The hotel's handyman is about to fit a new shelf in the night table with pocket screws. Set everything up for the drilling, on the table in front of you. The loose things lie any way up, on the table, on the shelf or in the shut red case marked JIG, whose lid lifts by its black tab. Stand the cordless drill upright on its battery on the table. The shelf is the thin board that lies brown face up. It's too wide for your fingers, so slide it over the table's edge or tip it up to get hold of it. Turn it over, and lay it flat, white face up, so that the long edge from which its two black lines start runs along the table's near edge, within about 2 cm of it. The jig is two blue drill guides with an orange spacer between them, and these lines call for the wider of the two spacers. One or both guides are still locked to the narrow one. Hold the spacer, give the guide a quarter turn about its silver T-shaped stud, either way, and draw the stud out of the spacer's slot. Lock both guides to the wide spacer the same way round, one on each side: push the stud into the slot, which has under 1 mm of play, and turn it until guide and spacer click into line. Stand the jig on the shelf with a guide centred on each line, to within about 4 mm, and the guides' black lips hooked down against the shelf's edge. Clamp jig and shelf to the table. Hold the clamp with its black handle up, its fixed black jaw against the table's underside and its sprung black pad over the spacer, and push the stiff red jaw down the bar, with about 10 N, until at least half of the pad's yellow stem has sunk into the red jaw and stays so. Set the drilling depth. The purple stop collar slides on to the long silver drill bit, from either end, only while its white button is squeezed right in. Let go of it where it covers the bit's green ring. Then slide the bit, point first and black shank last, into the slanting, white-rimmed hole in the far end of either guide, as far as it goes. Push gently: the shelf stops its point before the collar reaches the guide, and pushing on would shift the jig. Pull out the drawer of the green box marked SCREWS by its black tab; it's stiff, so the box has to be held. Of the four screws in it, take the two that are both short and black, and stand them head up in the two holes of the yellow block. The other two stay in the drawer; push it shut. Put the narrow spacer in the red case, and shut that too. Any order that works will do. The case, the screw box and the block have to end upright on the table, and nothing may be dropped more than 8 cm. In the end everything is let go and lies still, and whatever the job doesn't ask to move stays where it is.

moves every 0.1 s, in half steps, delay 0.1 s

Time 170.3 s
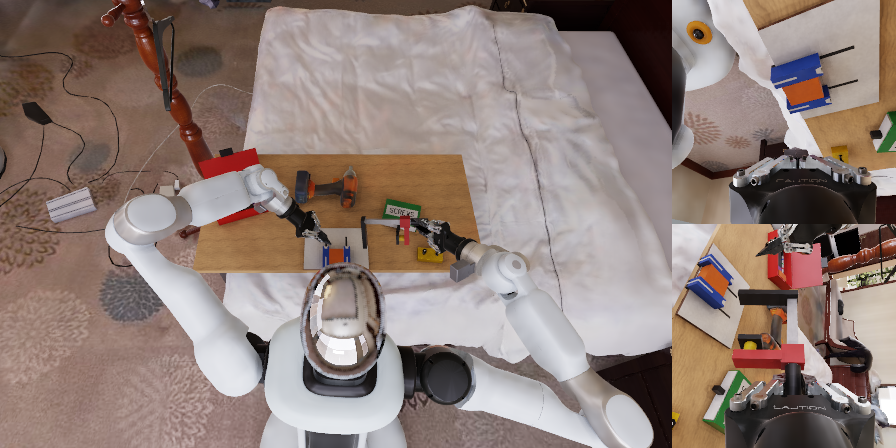C559 R551748399444542571484410541020e634724265 L493774394567570476534500594000e395674351

R443520454526452468490
R443522456528452466490
R443522458530452468490e505500522
R441522458530452470490
R441522460530452470490
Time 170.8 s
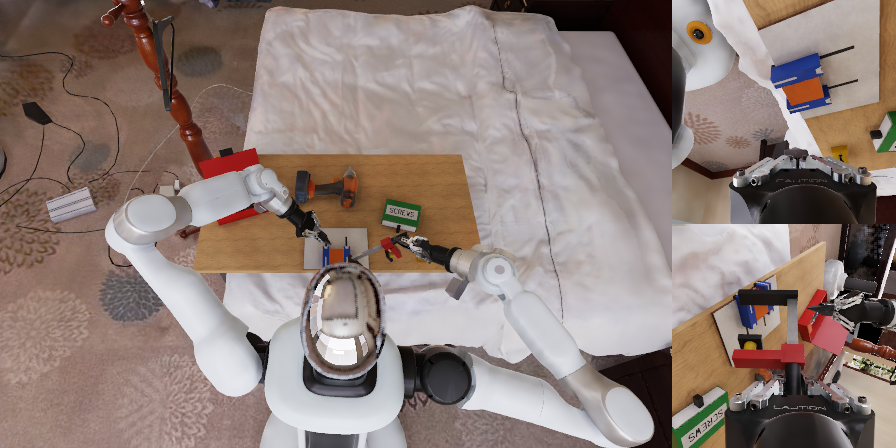C559 R537755388431547555446416503020e634722268 L493774394567570476534500594000e395674351

R441522460532452470490
R443524462532452472490
R443526462532452474490
R444528466532450474490
R443532464532450476490
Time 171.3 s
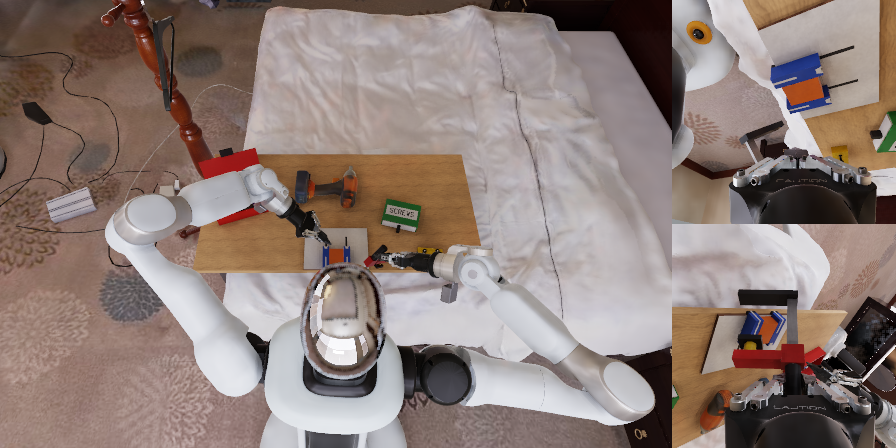C559 R525762380425552540435436459020e637718277 L493774394567570476534500594000e395674351

R446536468531450478490
R446540470531448478490
R446542474531448478490
R448542473529448478490
R448544475529446478490
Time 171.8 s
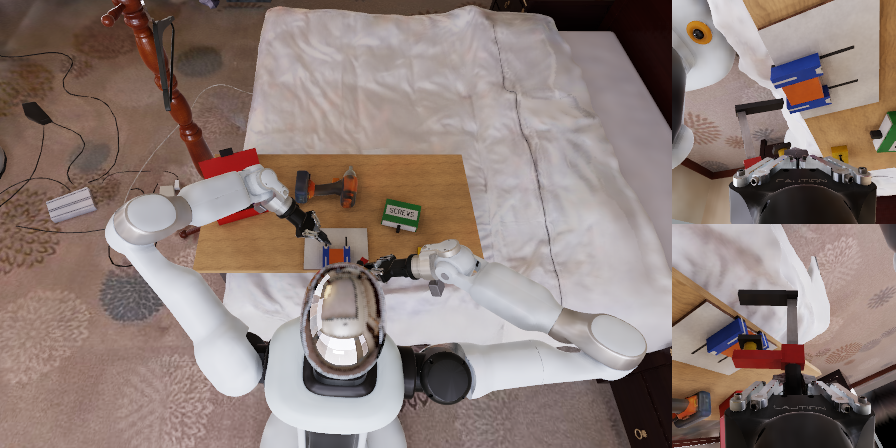C559 R509773371423561518457471415020e636708301 L493774394567570476534500594000e395674351

R448544477529446480490
R448544477529448480490
R448544477529448480490
R469524488517468489490e461468569
R490506501504490498490e484482523
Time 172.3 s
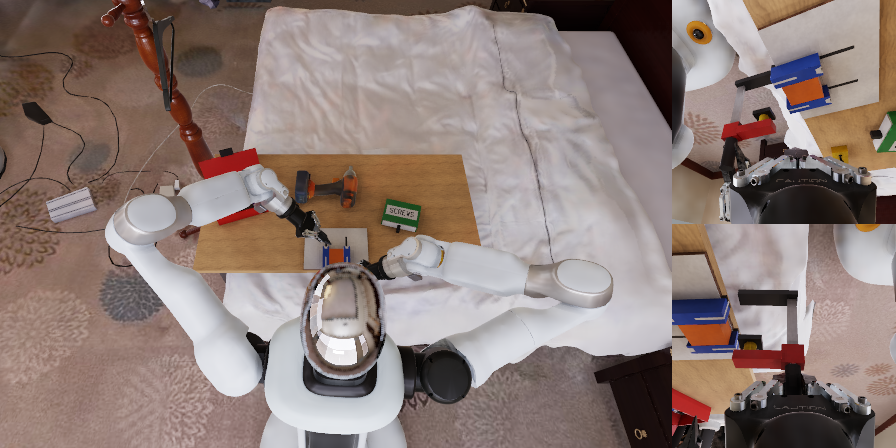C559 R496784364430571500498498400020e627699326 L493774394567570476534500594000e395674351

R503498508
R502496506
R500496506
R500496506
R500496506
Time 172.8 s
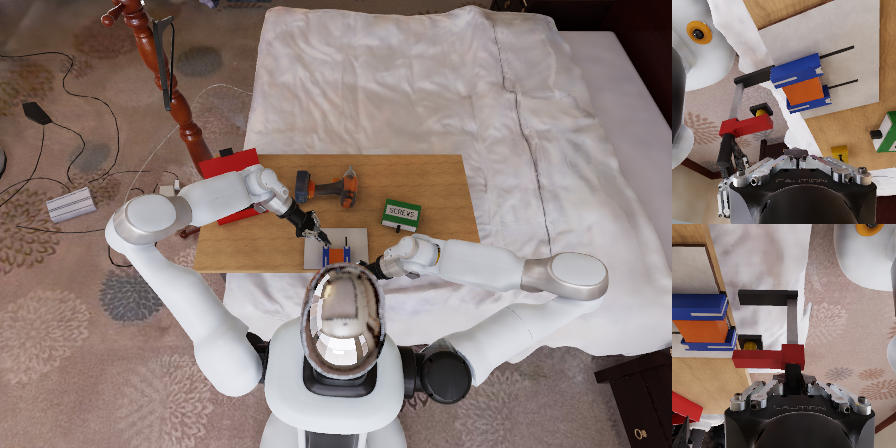C559 R496785364430572499500499400020e625697329 L493774394567570476534500594000e395674351

R500496504
hold
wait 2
R501498520
R503496538500500502490
R502496552
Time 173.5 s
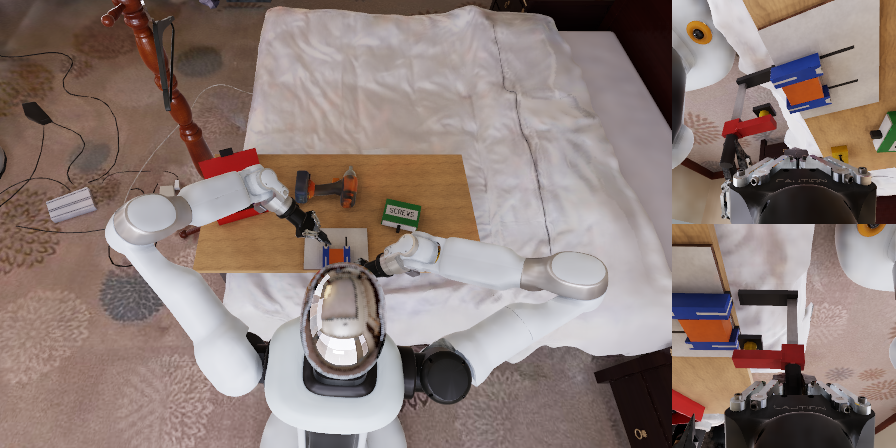C559 R496785365430572499500499400020e625697330 L493774394567570476534500594000e395674351

R501500550
R499502550
R499502550
R499502550
R499502550
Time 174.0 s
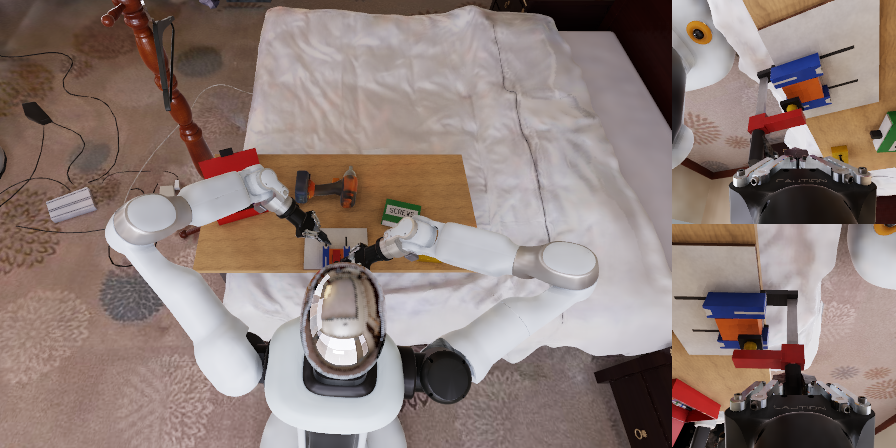C559 R496784378430571499500499400020e622696335 L493774394567570476534500594000e395674351

R500494532 L510518497
R501484512 L518534493
R500478500 L523544484
R500478500 L523542486
R500488498 L515536491
